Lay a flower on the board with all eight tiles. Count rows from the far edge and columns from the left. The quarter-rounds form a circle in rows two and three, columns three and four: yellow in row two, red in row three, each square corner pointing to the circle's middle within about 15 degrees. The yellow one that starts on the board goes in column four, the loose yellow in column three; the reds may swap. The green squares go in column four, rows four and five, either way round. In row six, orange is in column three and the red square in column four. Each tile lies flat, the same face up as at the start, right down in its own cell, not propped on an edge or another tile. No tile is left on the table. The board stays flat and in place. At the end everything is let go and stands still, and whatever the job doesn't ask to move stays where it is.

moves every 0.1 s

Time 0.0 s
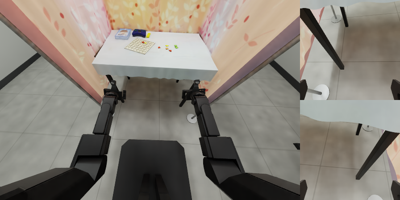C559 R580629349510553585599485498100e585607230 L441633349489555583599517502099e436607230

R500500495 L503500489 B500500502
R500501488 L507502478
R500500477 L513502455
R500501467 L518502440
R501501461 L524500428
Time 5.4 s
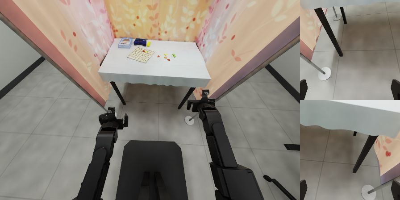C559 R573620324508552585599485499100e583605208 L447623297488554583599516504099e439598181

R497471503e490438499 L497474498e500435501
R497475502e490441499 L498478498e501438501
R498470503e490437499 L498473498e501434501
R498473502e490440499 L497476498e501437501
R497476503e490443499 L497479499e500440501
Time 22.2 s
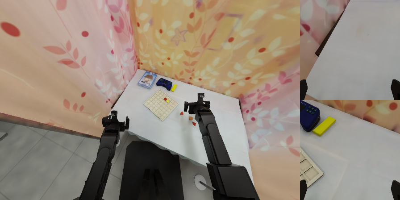C559 R573628323507553584599487499100e583605207 L450632297490555583599517501099e439598181

R468481524502488503500e520497530
R462473530503486503500e525494541
R456475527501483502500e529490546
R452475523500481501500e532485551
R453479517497480499500e534479554
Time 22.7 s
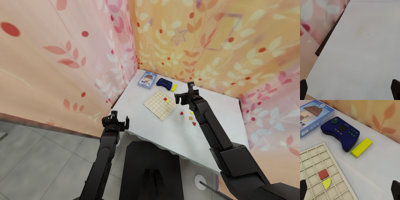C559 R552618335480554582596495527100e597600226 L450632297490555583599517501099e439598181

R457484510495479497500e535472556
R465491502493479495500e536466554
R478499495490481491500e536459552
R492507489487484489500e534454547
R506512484485486487500e533450542
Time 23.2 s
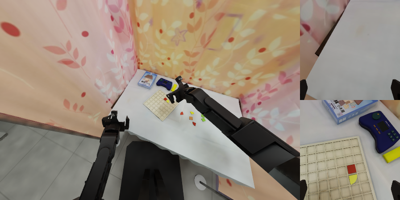C559 R539618333462571559582497557100e614582251 L450632297490555583599517501099e439598181

R522517480483489484500e531447535
R536518478483492483500e529446528
R546517476482496483500e526446522
R556516474482500483500e524448515
R559512474483502484500e521451509
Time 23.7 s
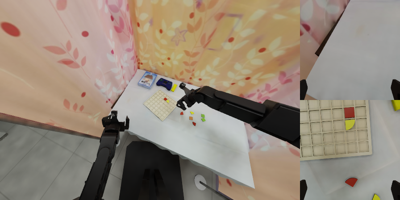C559 R558627319479594527577499564100e628557263 L450632297490555583599517501099e439598181

R559508473483504486500e518456504
R555504475485505488500e516462500
R550501477488506489500e513468497
R541500480490506491500e510474497
R530499484492504494500e507480497
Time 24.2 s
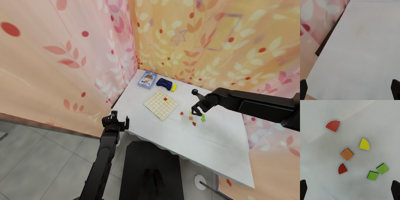C559 R581629306497600503582501557100e634541263 L450632297490555583599517501099e439598181

R518498492496502496500e504488498
R509498497e502494499
R504498499
R503498501
R503497502
R503497501
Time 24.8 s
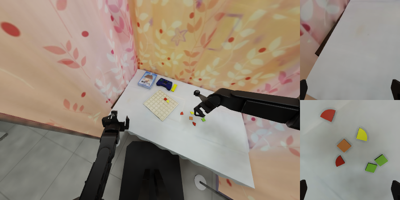C559 R584629305499600501583500556100e635539263 L450632297490555583599517501099e439598181

R503498501
R502498500
hold
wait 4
R506507499500503501495
R513514499500505501495
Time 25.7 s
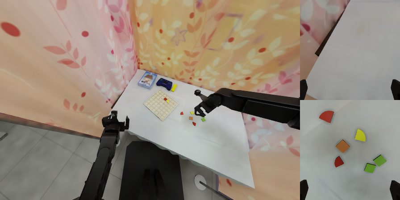C559 R585629306498600503584500555096e635539262 L450632297490555583599517501099e439598181

R529529496499509499492
R541542493498513498492
R546548490497515498492
R547547491497515498492
R537539492498511498492
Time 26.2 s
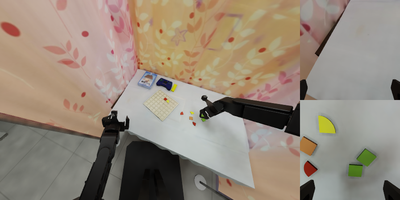C559 R602647303499600502593500537079e635543259 L450632297490555583599517501099e439598181

R528532493498508498492
R509522493499504500492
R500517494499502500492
R496513492499500500492
R496512494499500500492
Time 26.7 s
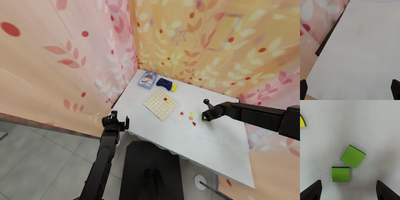C559 R606654301499600502595500532062e634547259 L450632297490555583599517501099e439598181

R497510494499500500492
R498509494499500500492
R498508495499500500492
R498507495499500500492
R498506496499500500492
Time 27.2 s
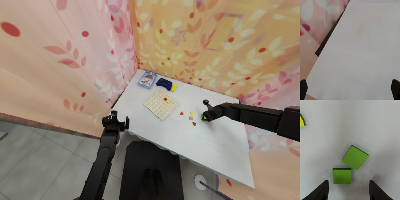C559 R606656301499600502595500532046e634548259 L450632297490555583599517501099e439598181

R498505496499500500492
R498505496499500500492
R498506496499500500495
R499504497
hold
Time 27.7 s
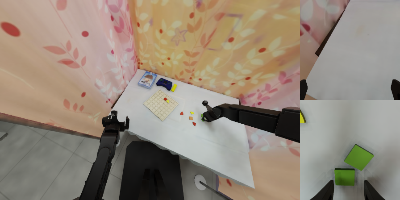C559 R605657300499600501595501532035e634549259 L450632297490555583599517501099e439598181

hold
hold
R499503499
R497505497
R496506496
R496505497
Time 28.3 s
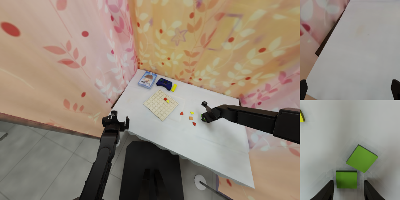C559 R605659299499600501595500532035e633550259 L450632297490555583599517501099e439598181

R498503498
R499502499
hold
hold
R499500499500501500495
R499500499500501500495
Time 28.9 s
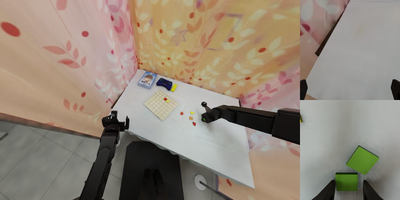C559 R605660299500600501595500531031e633551259 L450632297490555583599517501099e439598181

R498500499500500501492
R498499500500500501492
R499499500500500500492
R499499500500500500492
R499499500500500500495
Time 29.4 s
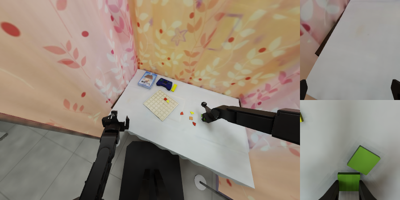C559 R605660299499600502595500531023e633551259 L450632297490555583599517501099e439598181

R499499500500500500495
R499499500500500500506
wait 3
R500496500
R500493500
R494488504
